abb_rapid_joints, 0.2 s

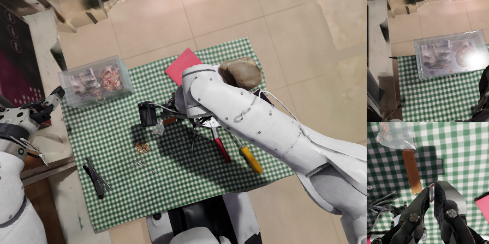R joints -37 -69 28 -71 -47 -40 65, 447 -52 54, 4 32 -95, 99 -12 0, 5. L joints 69 -77 -85 -106 72 0 -60, 559 241 250, 81 -14 -57, -16 -99 2, 120. Camera 374 -71 683, 3 0 -100, -29 -96 -1
T_ROB_R: MoveAbsJ [-36.6,-68.8,27.8,-70.9,-47.5,-40.1,65.0], vmax, fine, tool0;
T_ROB_R: g_MoveTo 4.8;
T_ROB_L: MoveAbsJ [69.3,-76.7,-85.4,-105.5,71.8,0.2,-60.5], vmax, fine, tool0;
T_ROB_L: g_MoveTo 120.2;

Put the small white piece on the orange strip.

T_ROB_R: MoveAbsJ [-36.8,-68.6,27.5,-72.7,-47.6,-39.8,65.5], vmax, fine, tool0;
T_ROB_R: g_MoveTo 0.0;
